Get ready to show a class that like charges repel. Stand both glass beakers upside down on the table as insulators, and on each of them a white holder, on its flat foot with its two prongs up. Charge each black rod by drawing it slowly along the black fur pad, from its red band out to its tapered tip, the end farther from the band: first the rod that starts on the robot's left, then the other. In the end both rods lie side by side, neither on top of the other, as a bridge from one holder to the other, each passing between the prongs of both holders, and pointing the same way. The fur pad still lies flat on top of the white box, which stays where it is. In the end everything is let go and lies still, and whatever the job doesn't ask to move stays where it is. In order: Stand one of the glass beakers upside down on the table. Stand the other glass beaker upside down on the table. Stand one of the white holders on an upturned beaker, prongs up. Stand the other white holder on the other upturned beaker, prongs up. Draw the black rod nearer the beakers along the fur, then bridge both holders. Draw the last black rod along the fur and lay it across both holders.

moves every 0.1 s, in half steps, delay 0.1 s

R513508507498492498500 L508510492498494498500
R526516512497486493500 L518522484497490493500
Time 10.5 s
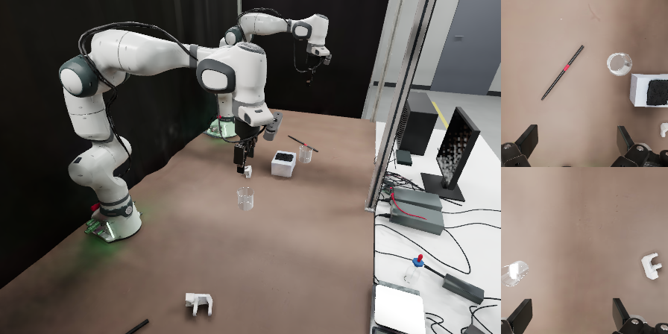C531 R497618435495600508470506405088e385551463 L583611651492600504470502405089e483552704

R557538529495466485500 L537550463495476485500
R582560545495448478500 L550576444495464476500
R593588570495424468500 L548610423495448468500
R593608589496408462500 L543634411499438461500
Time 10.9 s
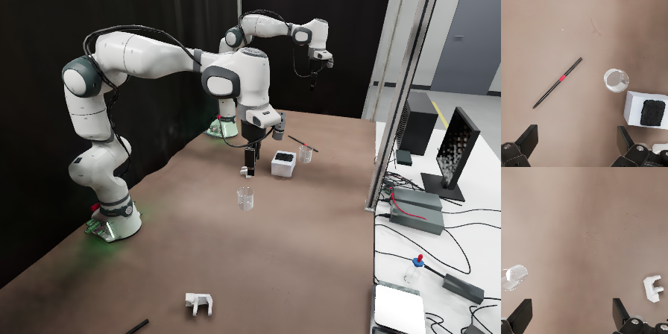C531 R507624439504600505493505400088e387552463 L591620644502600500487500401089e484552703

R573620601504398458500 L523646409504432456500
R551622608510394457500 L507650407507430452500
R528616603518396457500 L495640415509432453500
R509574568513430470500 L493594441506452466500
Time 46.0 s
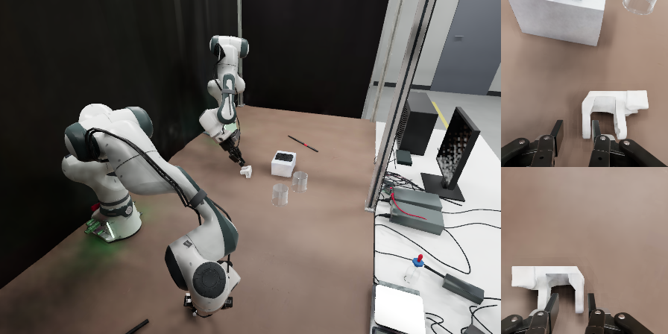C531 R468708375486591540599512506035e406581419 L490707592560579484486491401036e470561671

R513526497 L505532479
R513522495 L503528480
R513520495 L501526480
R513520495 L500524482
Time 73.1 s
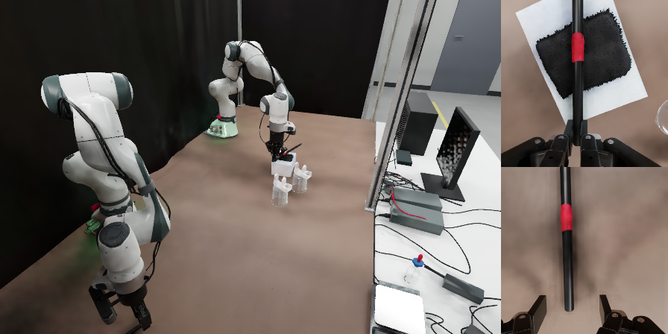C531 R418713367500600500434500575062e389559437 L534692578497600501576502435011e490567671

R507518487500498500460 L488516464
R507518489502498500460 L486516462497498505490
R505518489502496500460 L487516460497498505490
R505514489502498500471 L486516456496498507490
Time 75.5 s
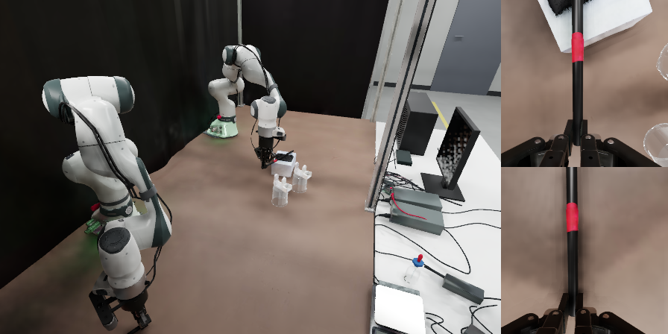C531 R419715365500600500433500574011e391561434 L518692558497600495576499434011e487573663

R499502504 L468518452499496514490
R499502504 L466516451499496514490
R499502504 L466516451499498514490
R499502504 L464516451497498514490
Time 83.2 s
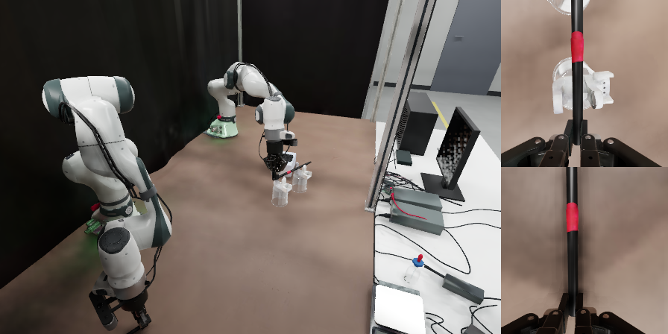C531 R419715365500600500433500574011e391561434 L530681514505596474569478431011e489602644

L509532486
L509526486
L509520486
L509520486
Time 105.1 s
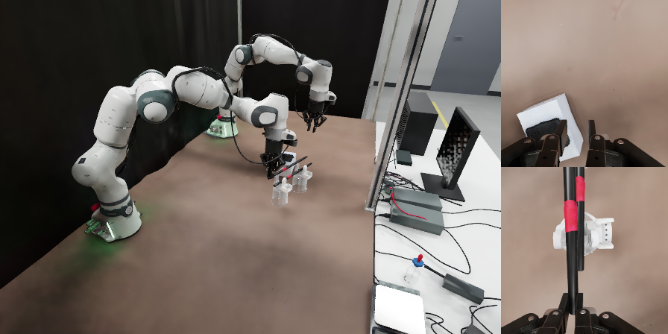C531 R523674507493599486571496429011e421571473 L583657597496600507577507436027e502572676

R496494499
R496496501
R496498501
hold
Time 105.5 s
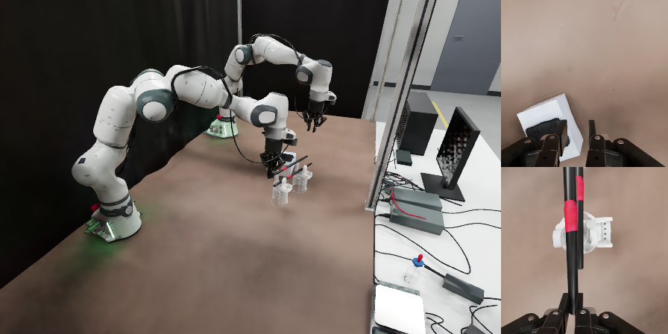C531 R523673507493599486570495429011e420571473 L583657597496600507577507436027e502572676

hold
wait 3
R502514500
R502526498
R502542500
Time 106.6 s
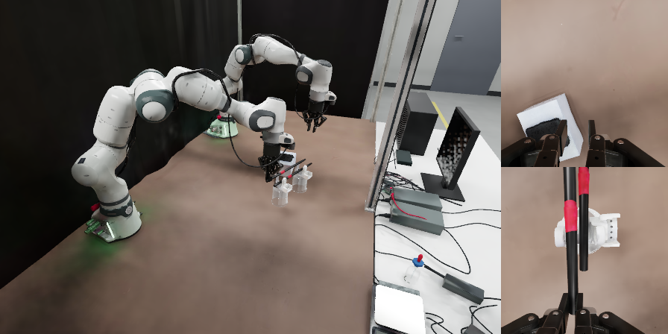C531 R521679507493599486571495429011e420571472 L583657597496600507577507436027e502572676

R509546504
R512538503
R512532501
R512526501
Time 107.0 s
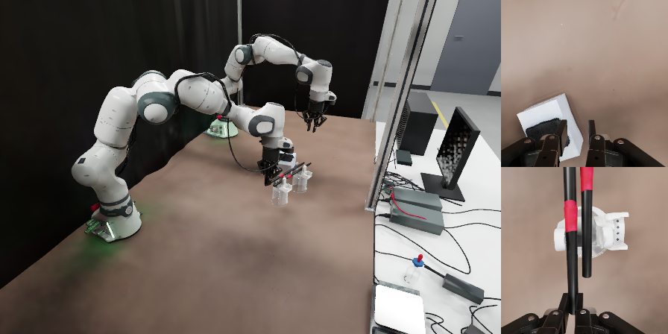C531 R520683507493599487571496429011e421572472 L583657597496600507577507436027e502572676

R512524501
R512520503
R512518503
R512516503
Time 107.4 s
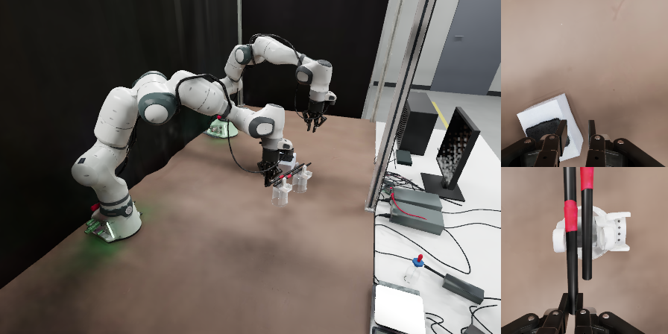C531 R520685507493599487571496429011e422573472 L583657597496600507577507436027e502572676

R512516501
R512514503
R512510503
R511504505
R509498506
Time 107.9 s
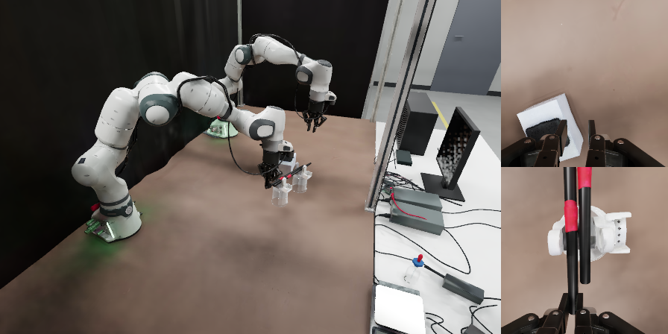C531 R521687507493599487571495429011e423574472 L583657597496600507577507436027e502572676

R505498503
hold
R498496498
R497496495
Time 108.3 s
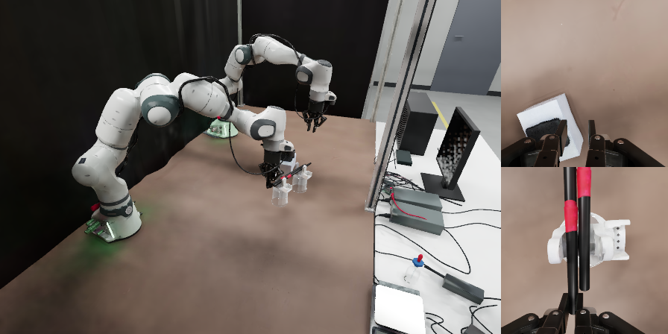C531 R522687508494599487571495429011e424575473 L583657597496600507577507436027e502572676

R495496497
R497498497
R496498499
hold
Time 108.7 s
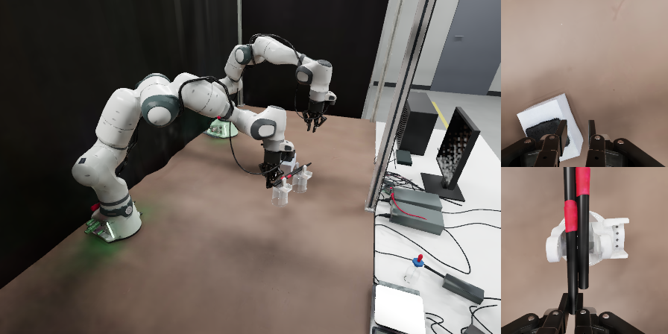C531 R522687507493599486570495429011e424575473 L583657597496600507577507436027e502572676

hold
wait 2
R498500500502500500516
R498500500502500500516
R498500500502500500516
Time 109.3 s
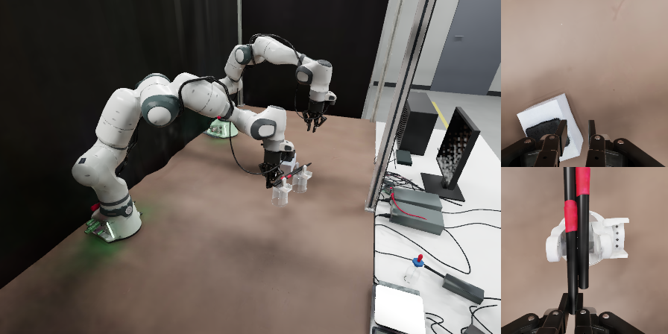C531 R522687507493599486570495429015e424575473 L583657597496600507577507436027e502572676

R498500500502500500507
hold
hold
hold
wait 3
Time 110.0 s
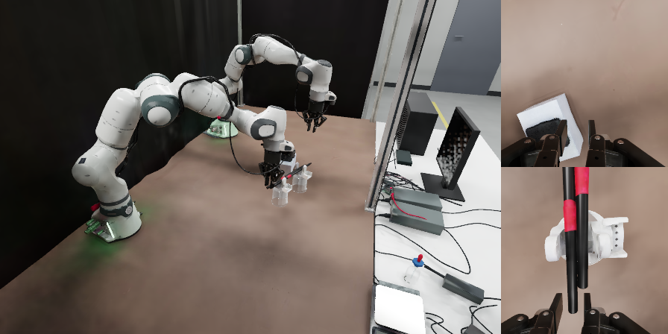C531 R522687507493599486570495429027e424575473 L583657597496600507577507436027e502572676

R497500503
R497488505
R497478505
R497464505
R497450503
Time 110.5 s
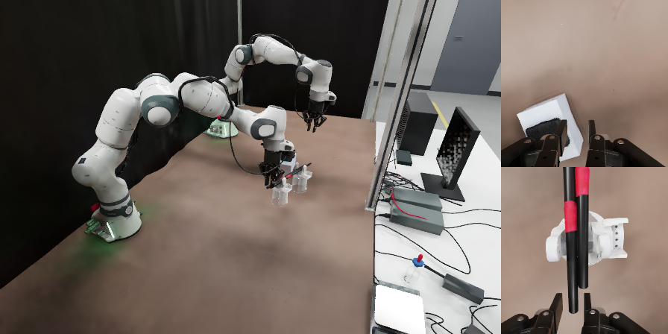C531 R522686507493599487570495429027e423574472 L583657597496600507577507436027e502572676

R499434504
R499422504
R502400509504498499500
R506382512507498495500
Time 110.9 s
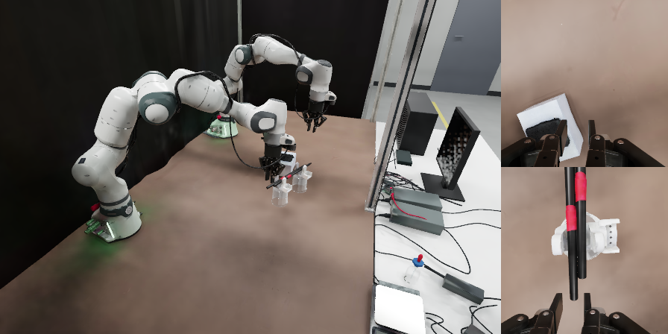C531 R523678508493599487570495429027e421572473 L583657597496600507577507436027e502572676

R512370517514498491500
R518366521520498486500
R518380519520496486500
R517396516517496488500
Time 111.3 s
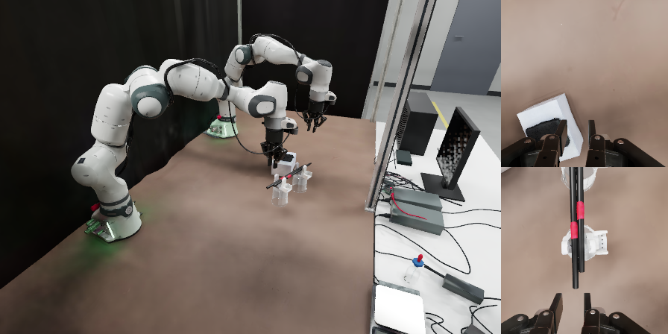C531 R525660511499600493570496429027e416567472 L583657597496600507577507436027e502572676

R513422515515498489500
R513440515514498491500
R509458512512498494500
R510468510510498494500
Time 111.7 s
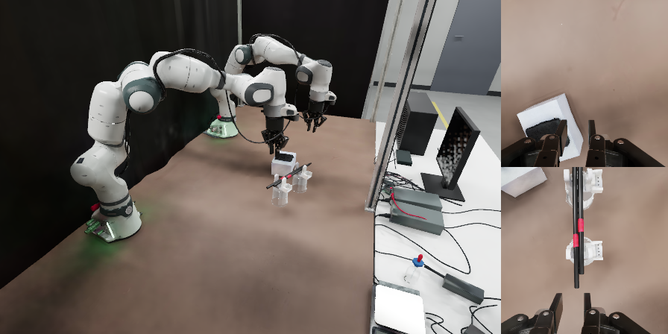C531 R527648513504600500570497429027e412564471 L583657597496600507577507436027e502572676

R508478508507498495500
R509486506505498497500
R507490506
R507490506
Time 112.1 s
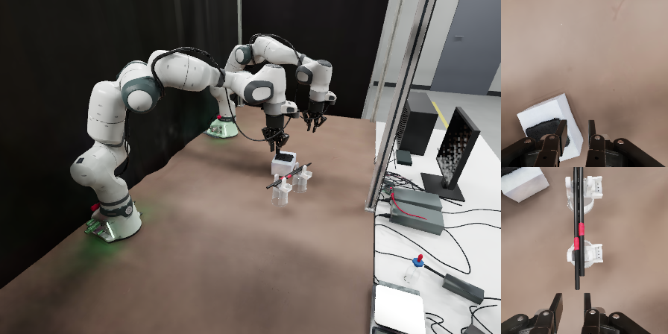C531 R528645513505600502570498429027e411563471 L583657597496600507577507436027e502572676

R505490505
R505490505
R505492503
R504494501
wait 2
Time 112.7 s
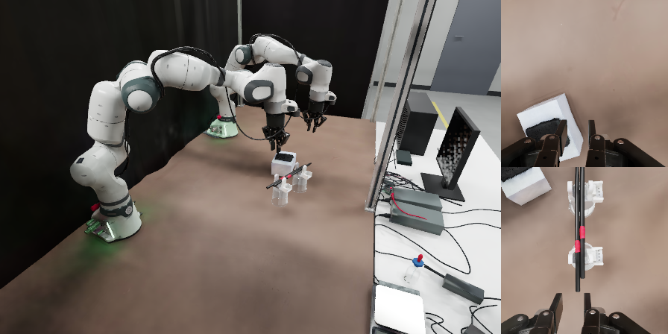C531 R528644514506600503571498429027e411563471 L583657597496600507577507436027e502572676

hold
hold
hold
hold
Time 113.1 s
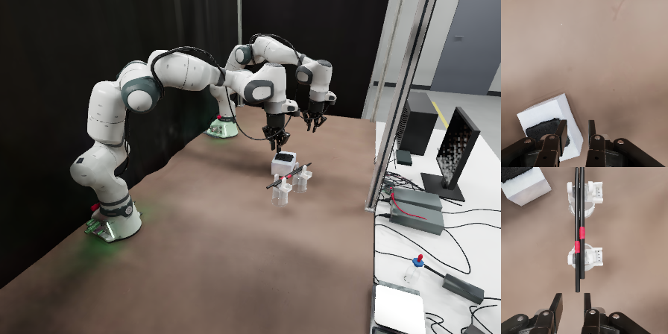C531 R528644514506600504571498429027e411563471 L583657597496600507577507436027e502572676

hold
hold
hold
hold
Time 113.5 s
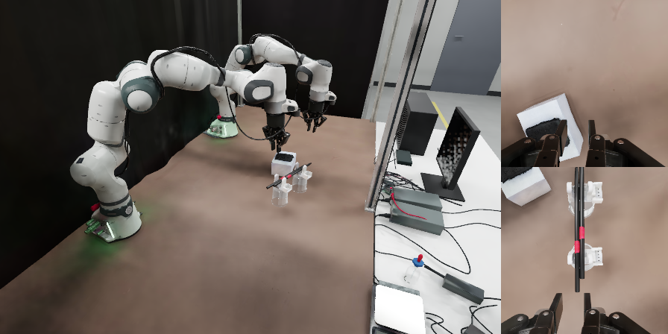C531 R528644514506600504571498429027e411563471 L583657597496600507577507436027e502572676

hold
hold
hold
hold
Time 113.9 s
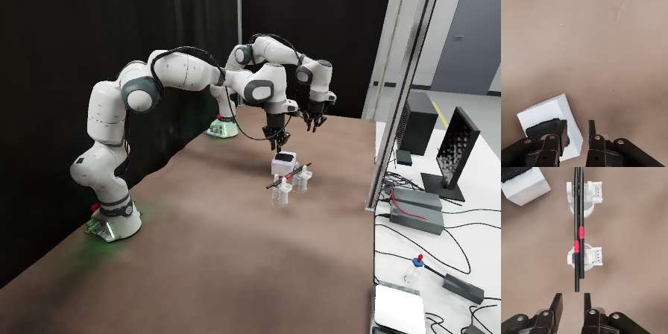C531 R529644514506600504571498429027e411563471 L583657597496600507577507436027e502572676

done
